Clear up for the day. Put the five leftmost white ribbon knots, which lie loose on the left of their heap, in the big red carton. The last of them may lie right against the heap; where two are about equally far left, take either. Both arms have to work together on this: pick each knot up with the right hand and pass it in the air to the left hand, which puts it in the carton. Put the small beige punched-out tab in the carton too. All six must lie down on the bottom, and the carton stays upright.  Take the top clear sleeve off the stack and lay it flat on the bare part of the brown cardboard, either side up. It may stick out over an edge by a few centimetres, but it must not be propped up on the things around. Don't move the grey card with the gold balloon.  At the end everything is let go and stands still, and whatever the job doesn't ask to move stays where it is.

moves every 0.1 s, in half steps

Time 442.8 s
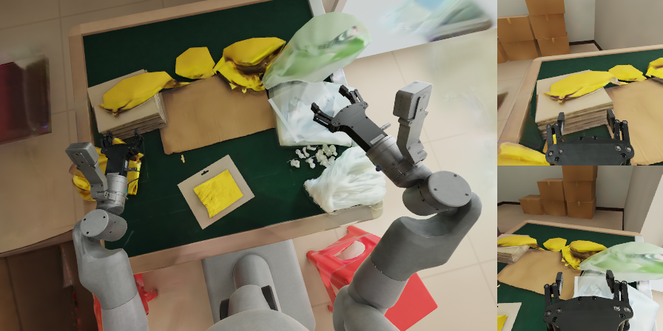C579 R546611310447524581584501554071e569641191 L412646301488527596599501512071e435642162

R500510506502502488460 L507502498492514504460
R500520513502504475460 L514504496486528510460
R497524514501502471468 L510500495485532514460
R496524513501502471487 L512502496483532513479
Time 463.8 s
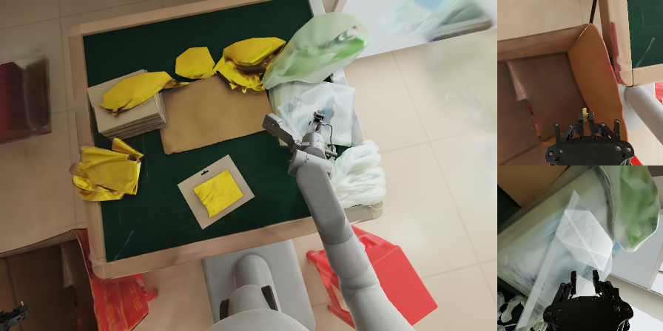C579 R555662318526565571523424561026e570640201 L356655184522593531596473513008e396568113

R528506467
R521506473
R500480462503504497500
R483452448510508495500
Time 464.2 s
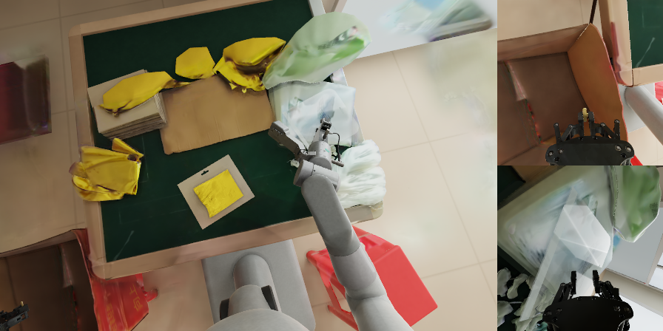C579 R558658311529563572523423559026e573640195 L356655184522593531596473513008e396568113

R466464438514508496500
R466492432514510496500
R466508430510510495500e446506415
R473508447508506496500e447504430
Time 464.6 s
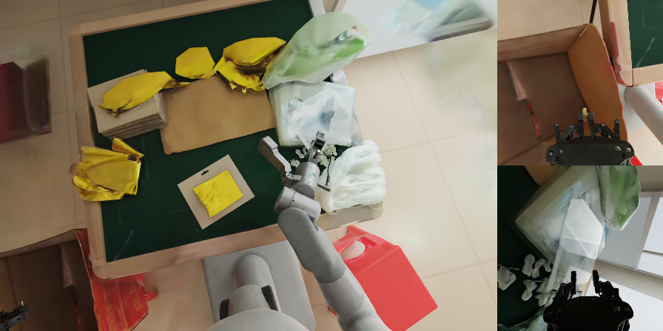C579 R553655299537554575523416549026e567641183 L356655184522593531596473513008e396568113

R477516456506506500500
R483512463508506496500
R480514464505504497500
R484512472503504497500
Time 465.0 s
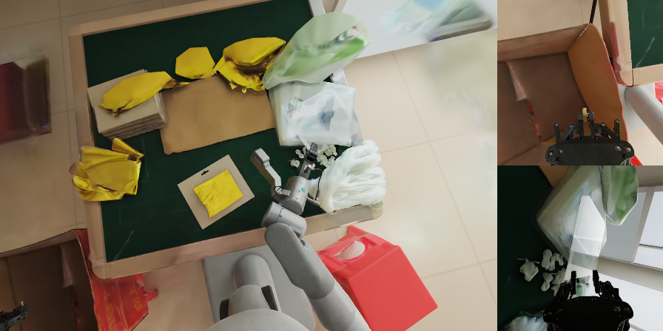C579 R549656293540550576523414544026e563640176 L356655184522593531596473513008e396568113

R489510477503504497500
R489508482
R490508484503502499500e484496478
R494506487e482496479
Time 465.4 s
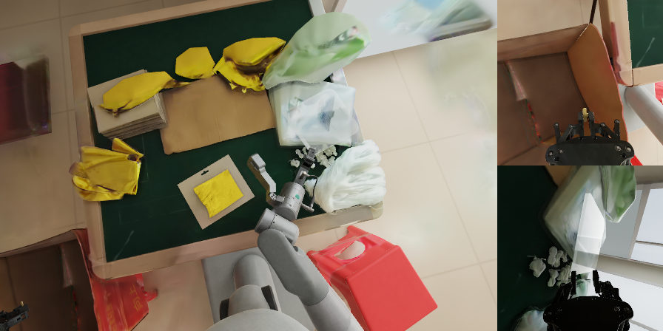C579 R547657289543547577523412541026e561640172 L356655184522593531596473513008e396568113

R492508485502502501500
R494506487
R494506487501502498500
R496504492
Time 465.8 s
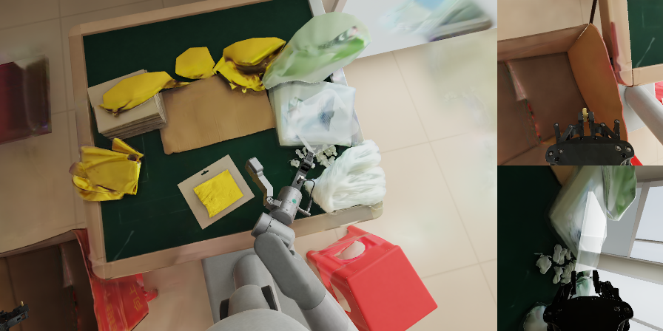C579 R546658287544546577523411540026e560639170 L356655184522593531596473513008e396568113

R497502497
hold
hold
R506512502
R512524502
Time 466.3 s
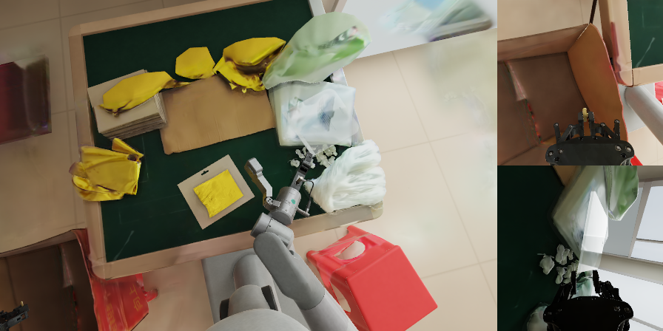C579 R546660287544546577523411540026e560639170 L356655184522593531596473513008e396568113

R517528506
R517528506500500500500e497498491
R519522513e487498489
R520520515
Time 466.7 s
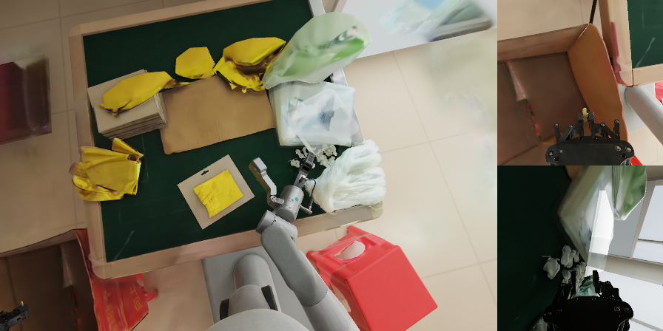C579 R550665289544547577523412540026e561639170 L356655184522593531596473513008e396568113

R522508524
R520500530
R518498529
R515498526e493504515
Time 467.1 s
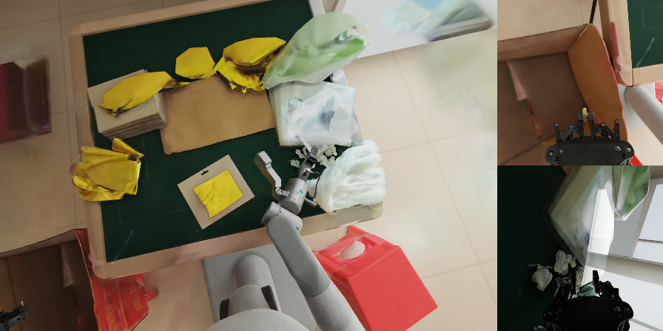C579 R553666294544546577523411540026e562640173 L356655184522593531596473513008e396568113

R510498516500500500474e492502506
R505500504499502502474
R502500501499500502484
R499504497499500502491
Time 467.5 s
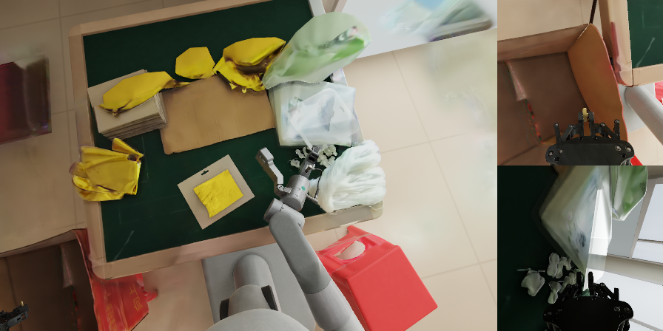C579 R554665295544546577523411540009e561640173 L356655184522593531596473513008e396568113

R499506497498500499491
R499506497498500499491
R499506497
R499504497
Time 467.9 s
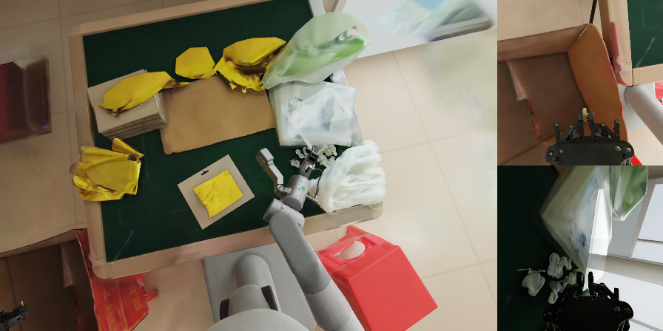C579 R554665295544546577523411540009e561640173 L356655184522593531596473513008e396568113

hold
hold
R501496504503500499491
R501486509505498497491
R501470515511496493491
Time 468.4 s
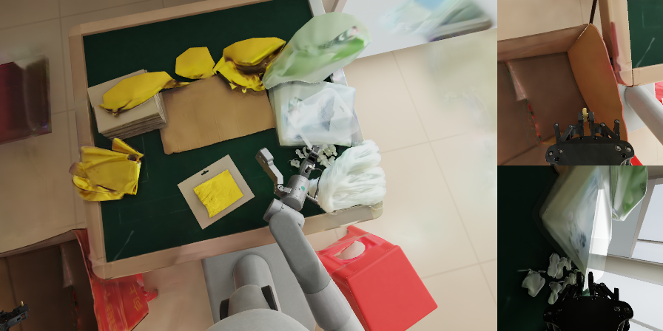C579 R554665295544546577523411540010e561640173 L356655184522593531596473513008e396568113

R501456522516496490491
R500446525521496488492
R501436528525494487494
R499432527525494487500
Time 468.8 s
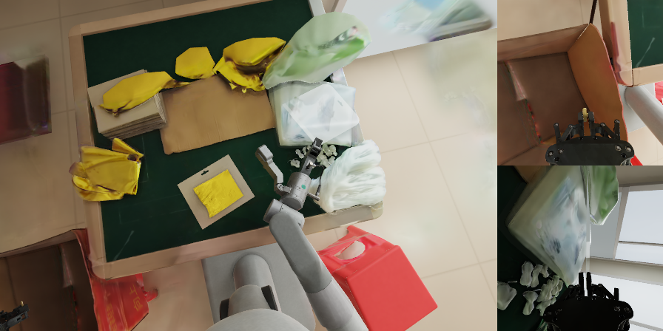C579 R554655300544531584515405527003e563640175 L356655184522593531596473513008e396568113

R496428524525494487500
R493430521525494487500
R494432519525494487500
R495444515520496490500e496500501
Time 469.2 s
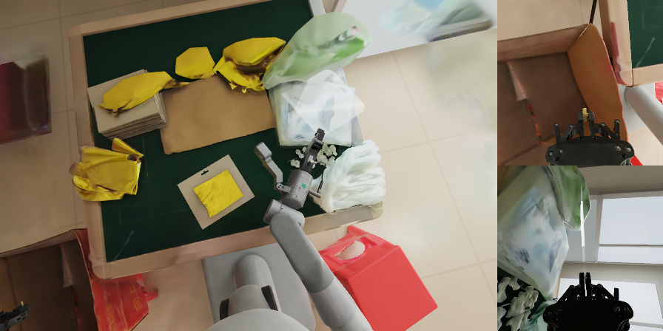C579 R553644304543514589507401513001e565640176 L356655184522593531596473513008e396568113

R496454511515498492500e492500499
R501472504508500496500
R501482504505500497500
R501486503
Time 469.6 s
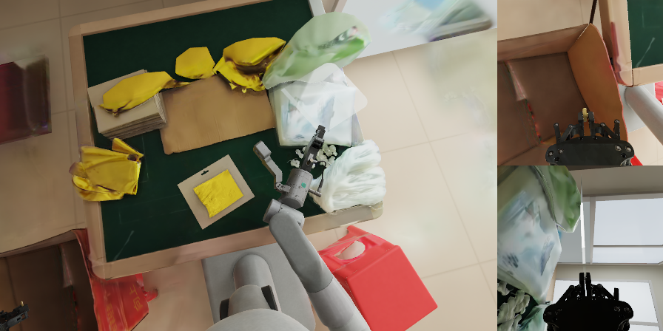C579 R552641304542511590505401510001e564640175 L356655184522593531596473513008e396568113

R501486503
R501486503
R501486503
R501488503
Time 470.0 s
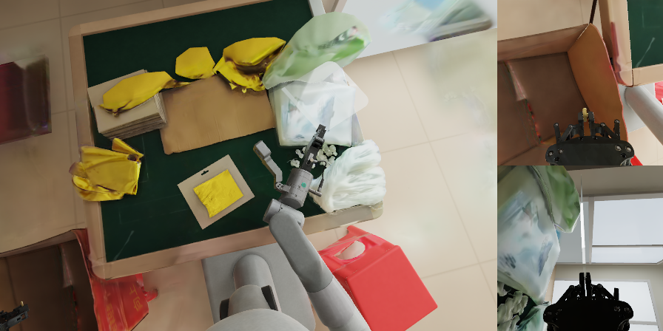C579 R552640304543510590504400509001e564640175 L356655184522593531596473513008e396568113

R501492503
R500496500
hold
hold
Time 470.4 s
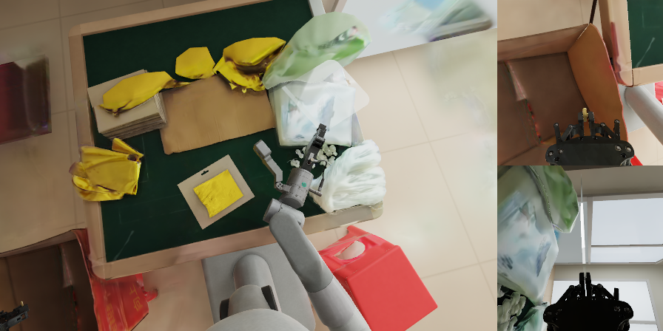C579 R553639305543509590504400508001e565640175 L356655184522593531596473513008e396568114

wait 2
R480500496500484500499 L492524497497498503500
R461500491500470500499 L485546495494496506500
R454502487499466497499 L484562492493496508500
R451502488499464497500 L482566492493496508500
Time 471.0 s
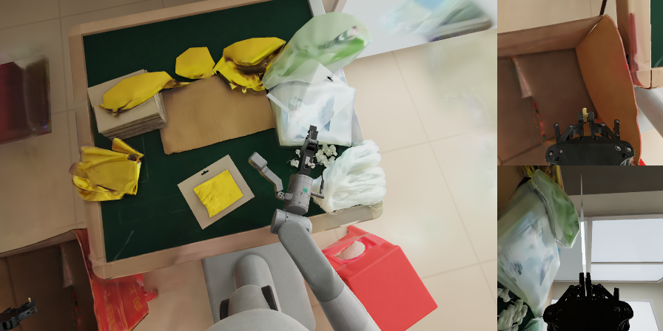C579 R544639303524509597502400508001e572638172 L353665183516595527596479516008e394569116

R451502488501462498499 L480568491493496508500
R453502489501464498500 L480568491492496510500e479498527
R456504492499464497499 L480568491492494510500e477496530
R456504494498464499500 L482572485491496509500
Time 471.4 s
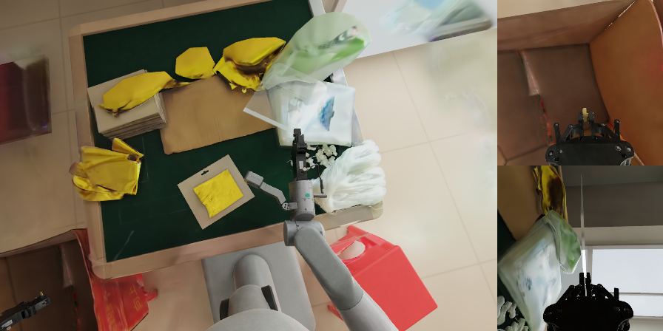C579 R534639302497509600500400509001e583634170 L348678182508597524597487521008e390570121

R458504494501464498499 L482570485491496509500
R458504494501464498499 L481570487492496510500
R454506498499470497499 L480568489492496510500
R448508499499474497499 L481568487491494509500
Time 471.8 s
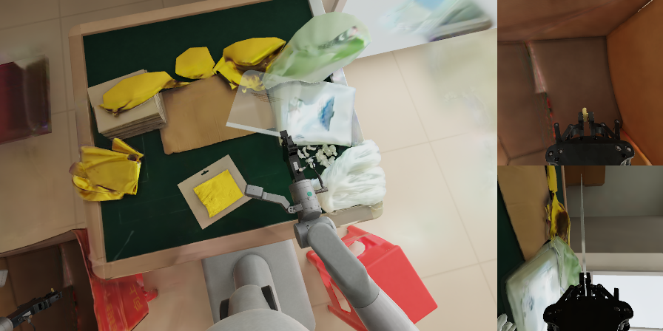C579 R524640301473509596497400508001e590631173 L344692180500598519597496525008e385571130

R438510503498474499499 L480568489491496509500
R435514506498474499499 L479570487491496509500e469508580
R434514510498476499499 L478570484490496511500
R435516512498476499499 L482574479488498511500
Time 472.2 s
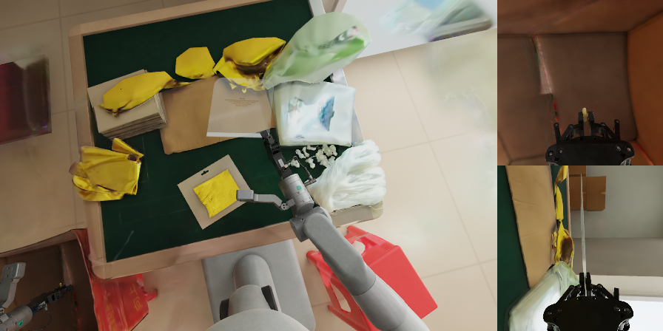C579 R512642301458510590495401509001e591632179 L340704179492599515596503529008e380573143

R434518514498474499499 L482572479489498509500
R437518517501474498499 L479570480491498509500e497554554
R437518519501474498499 L479570480490496511500e504564539
R437518519498474499499 L482572479490494511500
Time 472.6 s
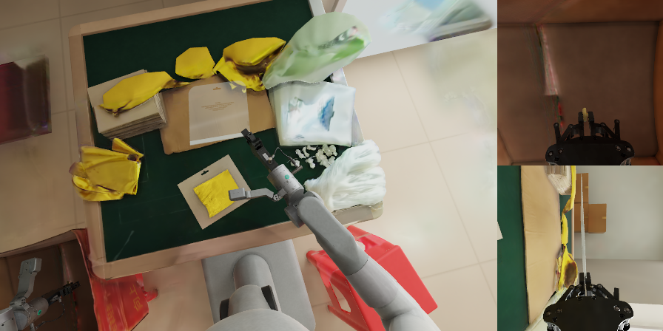C579 R497647304440511579493401509001e589634190 L335720176483598508594513532008e380585157

R439522518498474499499 L482572484491496509500
R443526519501474498499 L479570487491496509500
R454534518499482497499 L481566487491496509500
R462538519497490497499 L484560491493498508500
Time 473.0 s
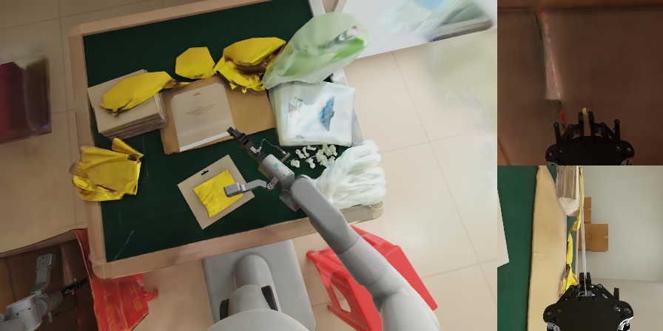C579 R486653307428513569490401509001e586635200 L331733175477597501592521534008e384599165

R470546513495496496499 L490550492496500505500
R477548513 L496540494
R484544510497500497499 L499534496
R487540506 L499532496
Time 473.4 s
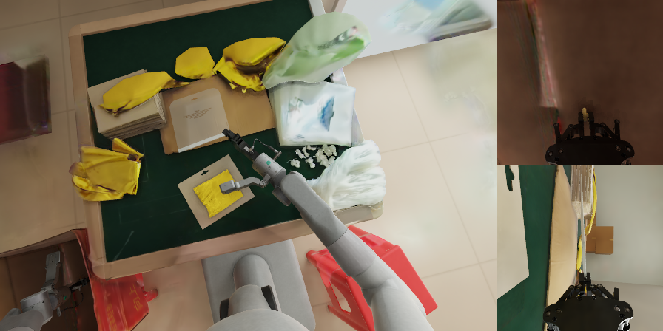C579 R483661309428516568488401511001e581636203 L330740174475597501591523534008e390611168

R494526504489500490499 L499518496497500501528
R496518501481500481499 L499506496497500501528
R499506502480500479517 L498472499499498502520
R503518499477500475517 L499446502500500500505
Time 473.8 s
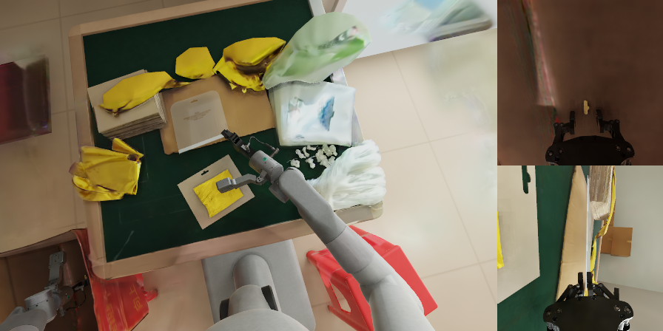C579 R482666309431532565477405521005e580636205 L330742173475597499591524533035e391612168

R502510501482500479512 L504426506504500495500
R499502504487500483500 L515426507507498492500e455406451
R499506502486500485500 L517426506508498490500e466414442
R497500501492500491500 L509452509506498494500
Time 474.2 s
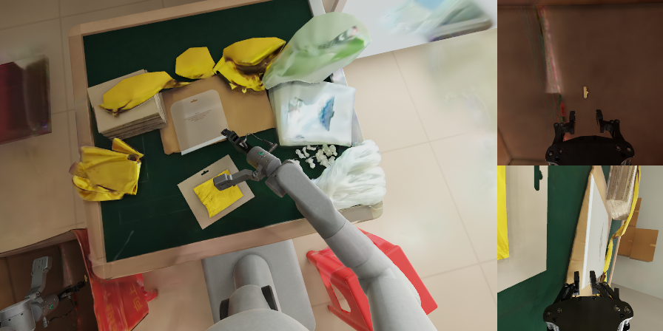C579 R483669309437549560463413533017e579635210 L333726173480598502592519534035e381591159

R501498496494500494500 L514452509504498493500
R508504490491500491500 L523440506506500489500
R512504489489500490500 L518426504508498488500
R508500494494500494500 L513450506505498491500
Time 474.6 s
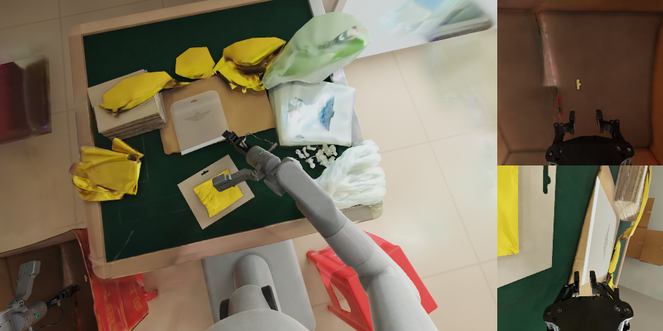C579 R484669307440557556458418539017e579635211 L337715173487599504593511535035e380581151

R513498492496500494500 L514450509506498494500
R520500485494500494500e520492503 L523440508508500490500
R523500482494500494500 L522428503508500488500
R515502486496500494500 L513450506504500493500
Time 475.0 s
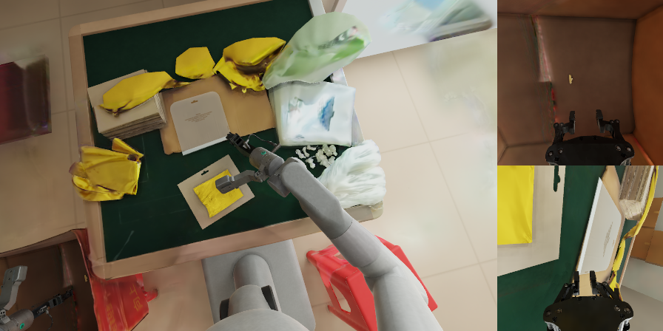C579 R487669305442561554455421541017e582634211 L341705174493599507594504535035e381573143

R516498484496500494500 L512450508504498493500
R521492480492500493500 L521438507506500489500
R524490478491500491500 L522426505508498488500
R517492487496500494500 L513450504506498494500
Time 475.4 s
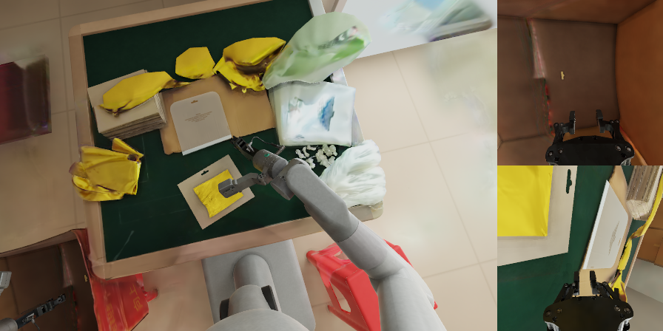C579 R491668301445567551451425545017e585633211 L345693174501599511593496535035e384568133

R516482489494504494500 L513450506506500494500
R522474484486508491500 L522438503506500489500
R522464484486508491500 L520428504506498489500
R515472492492504493500 L513452504504500493500e513474481
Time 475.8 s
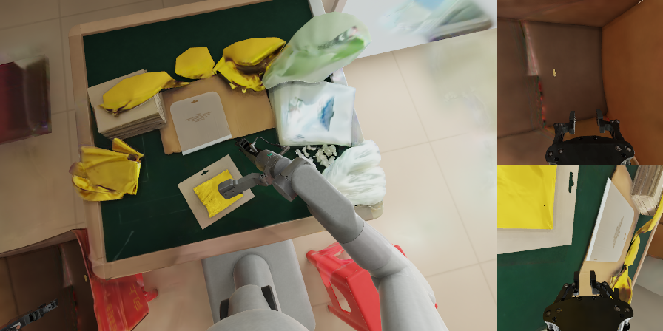C579 R495664298451573547449432553017e585632213 L349682175507599513593488535035e387564126

R518478491490506492500 L515450505506500494500e513472485
R527478488487508489500 L524440497504500489500
R532472487485508489500e520472540 L520430496504500489500
R521480494490506492500e529468539 L512454502504500495500
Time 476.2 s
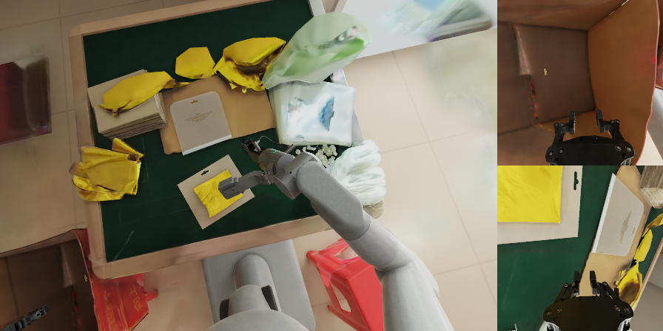C579 R500660295459581542448442562017e587629218 L353670176514597517592480534035e391558122

R532486494489506488537 L512454502504498495500
R546494482482510485537 L521440501506500489500
R537490489485508489526e537452542 L515448501504500493500
R547500492485508487508e553426551 L511456499502500494500
